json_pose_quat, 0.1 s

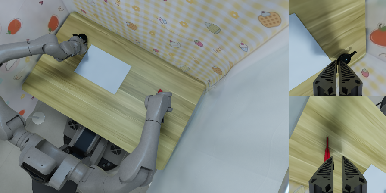R 467 -289 73, 3 13 -99, -55 83 9, 35. L 594 266 47, 46 19 -87, 38 84 38, 6. Camera 313 -319 1329, 14 8 -99, 50 -87 0
{"right": {"position": [0.467, -0.289, 0.073], "rotation": [0.035, -0.288, 0.955, 0.059], "gripper": 0.035}, "left": {"position": [0.594, 0.266, 0.047], "rotation": [0.206, 0.235, 0.938, 0.153], "gripper": 0.006}}

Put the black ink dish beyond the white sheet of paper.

{"right": {"position": [0.463, -0.303, 0.071], "rotation": [0.028, -0.284, 0.957, 0.048], "gripper": 0.036}, "left": {"position": [0.600, 0.277, 0.039], "rotation": [0.201, 0.202, 0.945, 0.160], "gripper": 0.001}}
